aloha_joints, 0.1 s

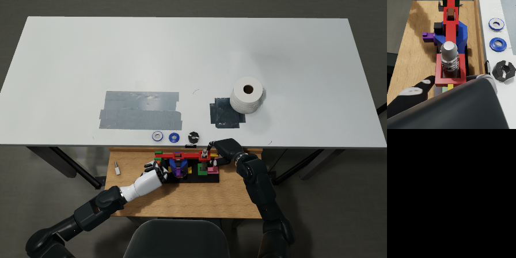R joints -40 -21 16 -8 -43 15 59, 470 -74 119, -6 72 -69, 100 6 -2, 39, tips -16 83 195, -9 137 187, -19 101 133, -40 110 125, -61 122 120. L joints -29 49 -45 -23 112 -4 8, 417 114 118, 71 -15 -69, -3 -98 19, 17, tips 60 103 162, 52 154 157, 50 112 118, 72 114 107, 94 120 97. Camera 77 -37 1145, 44 2 -90, 5 -100 0
[-0.501, 0.851, -0.791, -0.400, 1.951, -0.070, 0.132, 0.17, 0.060, 0.103, 0.162, 0.052, 0.154, 0.157, 0.050, 0.112, 0.118, 0.072, 0.114, 0.107, 0.094, 0.120, 0.097, -0.697, -0.366, 0.272, -0.147, -0.745, 0.259, 1.023, 0.41, -0.016, 0.083, 0.195, -0.009, 0.137, 0.187, -0.019, 0.101, 0.133, -0.040, 0.110, 0.125, -0.061, 0.122, 0.120]

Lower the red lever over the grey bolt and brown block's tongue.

[-0.505, 0.846, -0.788, -0.392, 1.953, -0.067, 0.128, 0.00, 0.060, 0.103, 0.162, 0.052, 0.153, 0.157, 0.050, 0.112, 0.118, 0.072, 0.114, 0.107, 0.094, 0.120, 0.097, -0.697, -0.366, 0.272, -0.147, -0.745, 0.259, 1.023, 0.21, -0.016, 0.083, 0.195, -0.009, 0.137, 0.187, -0.019, 0.101, 0.133, -0.040, 0.110, 0.125, -0.061, 0.122, 0.120]
